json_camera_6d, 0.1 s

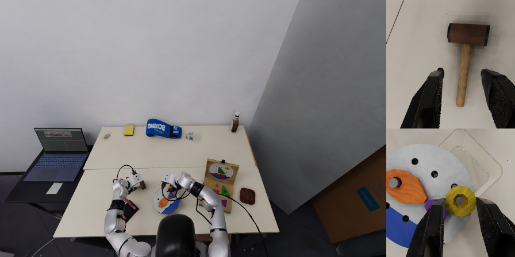R -127 336 928, -50 52 69, 23 -69 69, 30. L -352 339 985, 10 30 95, 56 77 -31, 36. Camera 1023, 0 -69 -73
{"right": {"position": [-0.127, 0.336, 0.928], "rotation": [-0.835, -0.503, -0.225, 0.229, -0.688, 0.689], "gripper": 0.030}, "left": {"position": [-0.352, 0.339, 0.985], "rotation": [0.822, -0.562, 0.091, 0.560, 0.769, -0.309], "gripper": 0.036}}

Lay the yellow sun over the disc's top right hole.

{"right": {"position": [-0.135, 0.338, 0.930], "rotation": [-0.840, -0.482, -0.250, 0.202, -0.704, 0.681], "gripper": 0.000}, "left": {"position": [-0.352, 0.339, 0.985], "rotation": [0.822, -0.562, 0.090, 0.560, 0.769, -0.309], "gripper": 0.036}}
